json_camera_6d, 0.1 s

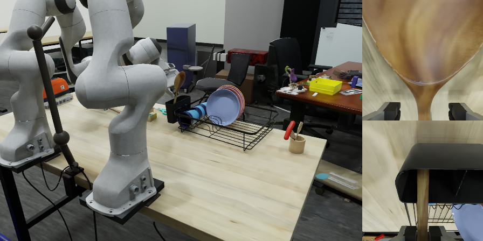R -30 -120 1349, 56 82 -8, 58 -32 75, 12. L -393 -76 1630, 41 91 7, 60 -32 73, 48. Camera 593, -1 -92 -39
{"right": {"position": [-0.030, -0.120, 1.349], "rotation": [-0.594, 0.469, 0.653, 0.577, -0.317, 0.753], "gripper": 0.012}, "left": {"position": [-0.393, -0.076, 1.630], "rotation": [-0.691, 0.260, 0.675, 0.595, -0.324, 0.735], "gripper": 0.048}}

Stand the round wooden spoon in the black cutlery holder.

{"right": {"position": [-0.028, -0.114, 1.358], "rotation": [-0.584, 0.467, 0.665, 0.589, -0.320, 0.742], "gripper": 0.000}, "left": {"position": [-0.393, -0.075, 1.632], "rotation": [-0.689, 0.264, 0.675, 0.597, -0.322, 0.735], "gripper": 0.048}}
